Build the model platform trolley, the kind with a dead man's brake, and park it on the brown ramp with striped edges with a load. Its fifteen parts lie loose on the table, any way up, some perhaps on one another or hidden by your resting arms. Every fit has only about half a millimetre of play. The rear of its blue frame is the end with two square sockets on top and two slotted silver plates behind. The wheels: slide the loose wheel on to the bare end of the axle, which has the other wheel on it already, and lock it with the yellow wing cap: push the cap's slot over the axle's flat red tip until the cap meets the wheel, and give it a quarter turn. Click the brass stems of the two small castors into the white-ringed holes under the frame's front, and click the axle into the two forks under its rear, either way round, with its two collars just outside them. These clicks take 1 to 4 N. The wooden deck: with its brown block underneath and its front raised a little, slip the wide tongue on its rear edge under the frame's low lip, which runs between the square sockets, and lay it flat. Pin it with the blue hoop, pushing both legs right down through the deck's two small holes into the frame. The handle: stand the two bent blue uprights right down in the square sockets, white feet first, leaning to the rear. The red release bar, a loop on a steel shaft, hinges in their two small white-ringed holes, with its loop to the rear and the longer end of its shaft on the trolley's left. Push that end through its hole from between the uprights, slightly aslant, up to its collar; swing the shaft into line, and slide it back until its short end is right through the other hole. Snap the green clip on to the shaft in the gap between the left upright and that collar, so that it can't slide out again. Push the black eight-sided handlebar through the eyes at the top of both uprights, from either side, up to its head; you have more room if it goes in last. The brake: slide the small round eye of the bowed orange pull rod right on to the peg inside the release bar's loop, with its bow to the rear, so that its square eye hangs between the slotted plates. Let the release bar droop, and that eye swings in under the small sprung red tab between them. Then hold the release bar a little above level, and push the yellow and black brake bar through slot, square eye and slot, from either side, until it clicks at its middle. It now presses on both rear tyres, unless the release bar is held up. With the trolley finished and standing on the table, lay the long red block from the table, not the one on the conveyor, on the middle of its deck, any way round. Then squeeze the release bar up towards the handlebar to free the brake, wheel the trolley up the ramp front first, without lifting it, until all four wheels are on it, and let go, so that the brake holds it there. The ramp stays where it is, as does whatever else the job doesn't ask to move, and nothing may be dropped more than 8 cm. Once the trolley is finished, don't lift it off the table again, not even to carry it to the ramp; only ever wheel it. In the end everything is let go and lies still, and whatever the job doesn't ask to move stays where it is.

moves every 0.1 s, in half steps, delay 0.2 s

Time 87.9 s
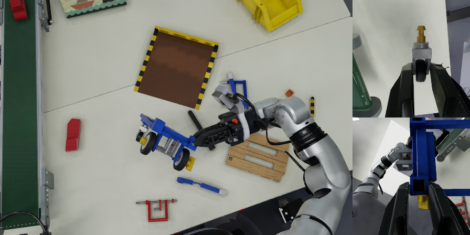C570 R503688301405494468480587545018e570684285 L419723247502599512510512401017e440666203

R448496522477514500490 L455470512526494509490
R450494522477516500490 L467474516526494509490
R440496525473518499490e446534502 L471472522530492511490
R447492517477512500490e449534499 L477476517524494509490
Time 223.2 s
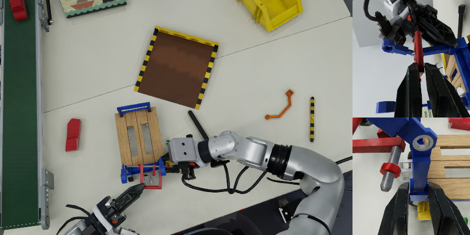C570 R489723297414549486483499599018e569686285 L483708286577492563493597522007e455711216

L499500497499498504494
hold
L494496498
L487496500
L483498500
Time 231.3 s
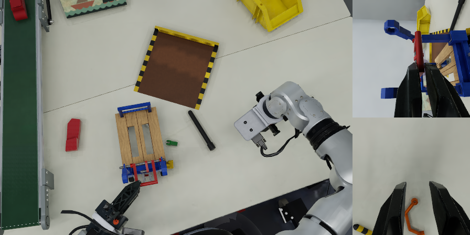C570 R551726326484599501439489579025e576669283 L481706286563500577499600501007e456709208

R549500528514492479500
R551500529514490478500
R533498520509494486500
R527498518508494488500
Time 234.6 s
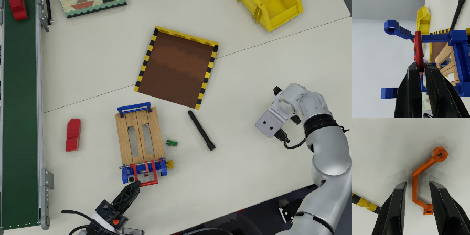C570 R569738338509598516428496569011e570676287 L481706286563500577499600501007e456709208

R501504496498500499495
R501504496498500499495
R503502497498502499495
R501486498
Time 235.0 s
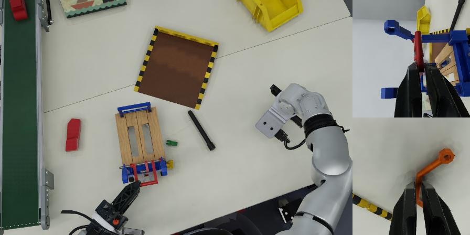C570 R569738338509598516428496569006e570675287 L481706286563500577499600501007e456709208

R499468497
R497452501
R494446504
R492464504
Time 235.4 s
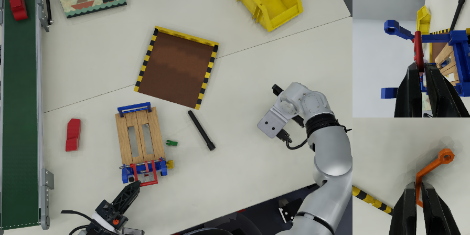C570 R570734337511598514428498569006e571674287 L481706286563500577499600501007e456709208

R492482504
R492492504
R494492504
R492492506
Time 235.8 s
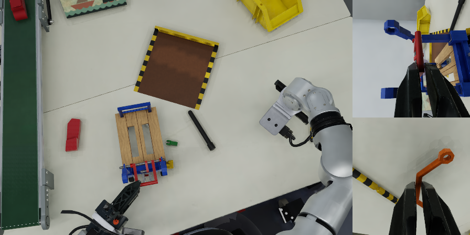C570 R570731337511598514428498569006e572672286 L481706286563500577499600501007e456709208

R494492504
R496494505
R497496503
hold
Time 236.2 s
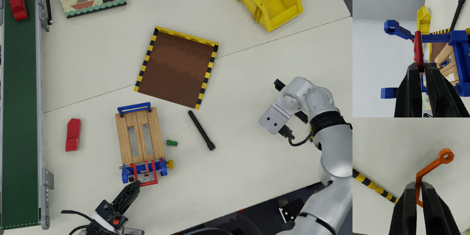C570 R570730337510598514428497569006e572671286 L481706286563500577499600501007e456709208

hold
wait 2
R481494476496502505495
R464490451492506512495
R447490434487506519495
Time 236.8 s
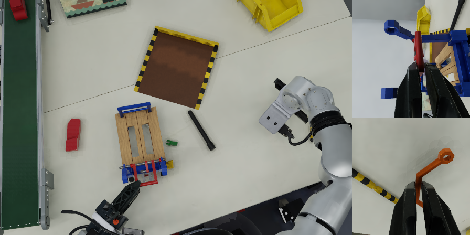C570 R569729337509598515428496569006e573671286 L481706286563500577499600501007e456709208

R438490431486506522495
R438488431486508522495
R438488431484510522495
R457494453489506513495
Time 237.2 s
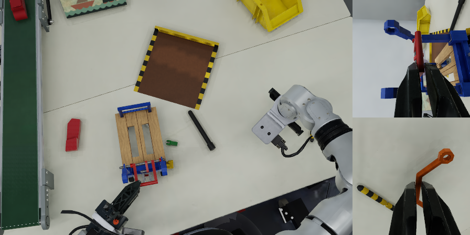C570 R562727327500600508432494573006e578668282 L481706286563500577499600501007e456709208

R459494456488506515495
R455492448488508517495
R446490438484510522495
R441490434483510524495
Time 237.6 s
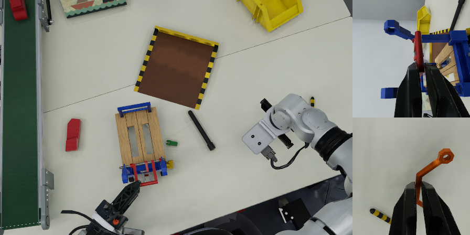C570 R553725316489599500437493577006e581665279 L481706286563500577499600501007e456709208

R437490437482512526495
R442490441483512524495
R440490442482512526495
R440490442480512527495
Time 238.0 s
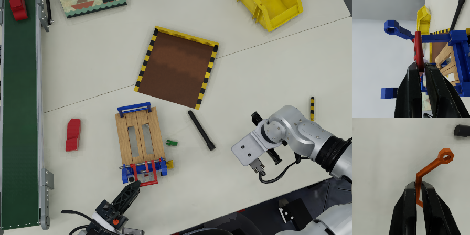C570 R542723306475596492443492582006e582664277 L481706286563500577499600501007e456709208

R447492451483510524495
R445492453483512524495
R440492449480514527495
R452494457482510521495
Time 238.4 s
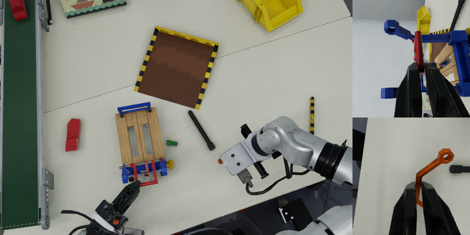C570 R532721297460591485451493587006e583664276 L481706286563500577499600501007e456709208

R448494456481510523495
R440492455480512527495
R452494462484510522495
R451494464483512524495e499530502
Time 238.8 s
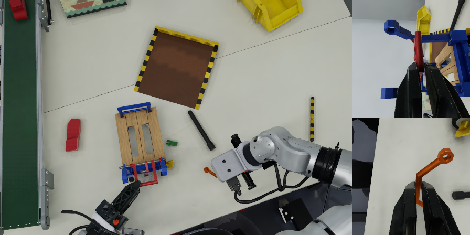C570 R524720291448583480457495590006e583665276 L481706286563500577499600501007e456709208

R443494458479514529495e499538504
R454492469486510522495
R452488474488510523495
R444492467482512527495
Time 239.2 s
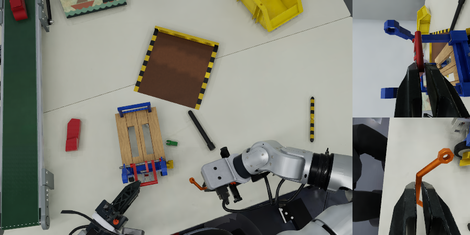C570 R513719283433570475465500594006e582671277 L481706286563500577499600501007e456709208

R433492461475514534495
R431490467475516536495
R434492477476516536495
R438496482475518536495
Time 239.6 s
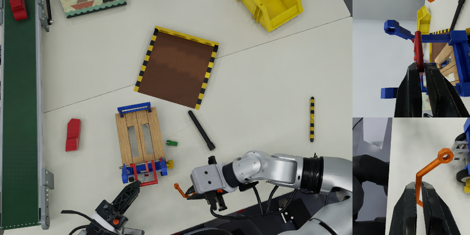C570 R502718278420555474473506596006e580678278 L481706286563500577499600501007e456709208

R441500492475518536495
R444500497476518536495
R450502508480516533495
R460502511484514528495
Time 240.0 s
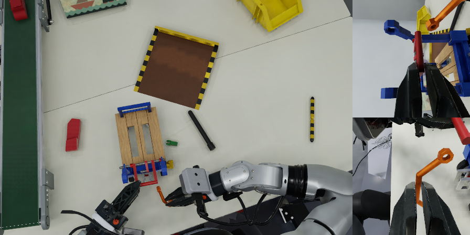C570 R490718276408532477481517597006e576688278 L481706286563500577499600501007e456709208

R473502510488508521495
R482500504490506516495
R485500507495502509495
R485496507498500506495
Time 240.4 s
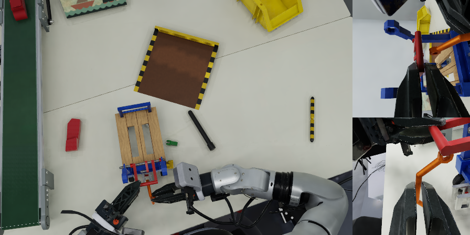C570 R484718279403518482486523596006e572696276 L481706286563500577499600501007e456709208

R485496507
R485494505
R487496506
R487496506
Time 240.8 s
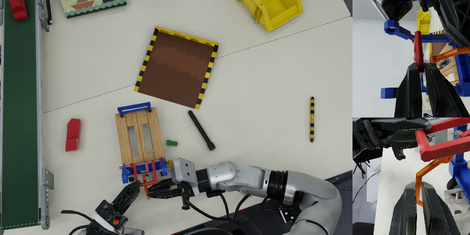C570 R482719281403517483487522597006e570697277 L481706286563500577499600501007e456709208

R487494506
R489494500
R492494497
R496494494
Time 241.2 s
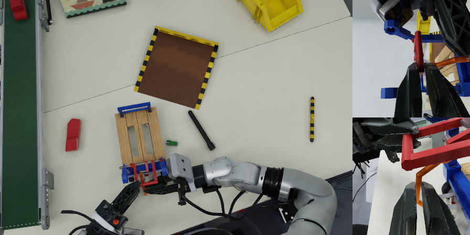C570 R480719284403517483487523597006e568697278 L481706286563500577499600501007e456709208

R496492492
R496492492
R496492492
R496492492
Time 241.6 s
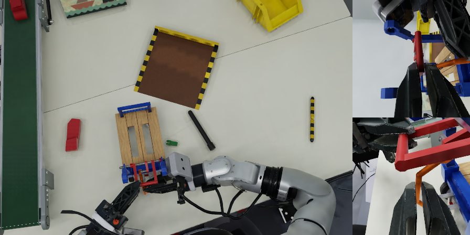C570 R480719284403517483487523596006e568697278 L481706286563500577499600501007e456709208

R498494493
R499498496
hold
hold
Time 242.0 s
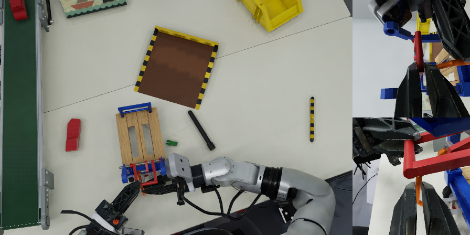C570 R480718283403516482486523596006e568697278 L481706286563500577499600501007e456709208

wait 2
R500492500498500499495
R498484499496498501495
R498486499
R499492502
hold
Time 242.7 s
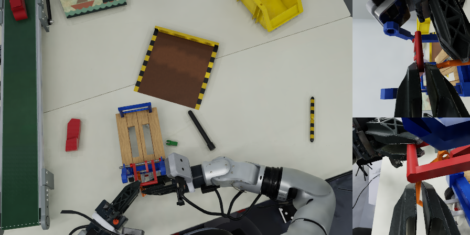C570 R479716282403515481485525596006e568697278 L481706286563500578499600501007e456709208

hold
hold
hold
hold
